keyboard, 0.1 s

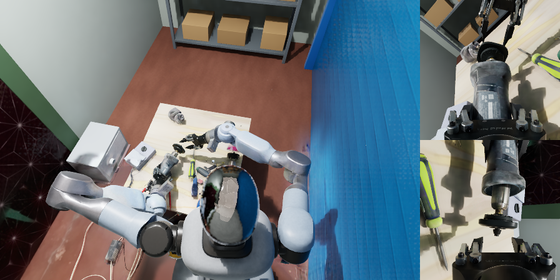R -174 1165 740, -79 59 17, -55 -81 22, 51. L -268 1180 607, -3 48 88, 68 65 -33, 63. Camera 1275, -2 83 55, 100 2 0

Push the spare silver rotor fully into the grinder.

R> d1 f1 L> x41
